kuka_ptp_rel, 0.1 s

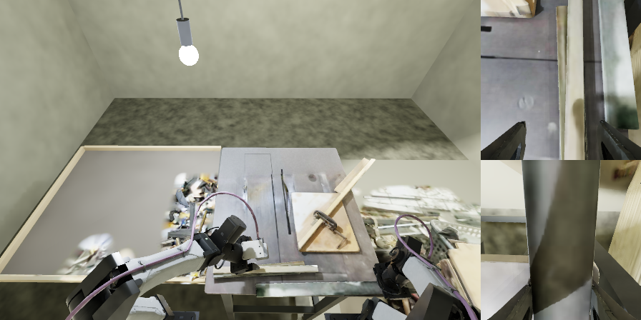R joints -35 67 24 -42 9 53, 114 -423 14, -2 -18 -98, -100 -3 3, 40. L joints -47 80 39 -14 24 32, 176 22 95, 6 -66 -74, -100 -6 -3, 51. Camera -84 65 869, 68 1 -73, 1 -100 -1

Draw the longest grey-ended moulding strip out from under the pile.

R: PTP_REL {A1 0.06, A2 0.19, A3 0.12, A4 -0.05, A5 0.09, A6 0.05}
R: GRIP(0.0)
L: PTP_REL {A1 0.37, A2 -0.97, A3 0.32, A4 -1.38, A5 0.21, A6 0.27}
L: GRIP(52.0)
